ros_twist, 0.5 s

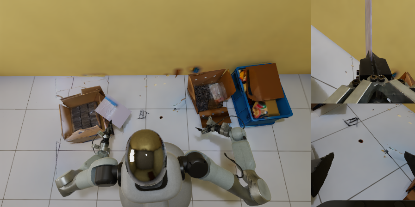R 276 -369 358, 47 67 -58, 81 -59 -2, 92. L 377 322 272, 96 -29 1, -20 -64 74, 2. Camera 35 -37 1621, 32 -2 -95, -9 -100 -1

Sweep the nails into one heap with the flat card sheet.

right_twist: {linear: {x: 0.000, y: 0.000, z: 0.000}, angular: {x: 0.00, y: 0.00, z: 0.00}}
right_gripper: {position: 0.092}
left_twist: {linear: {x: -0.082, y: 0.177, z: -0.001}, angular: {x: -0.84, y: 0.01, z: 0.62}}
left_gripper: {position: 0.000}
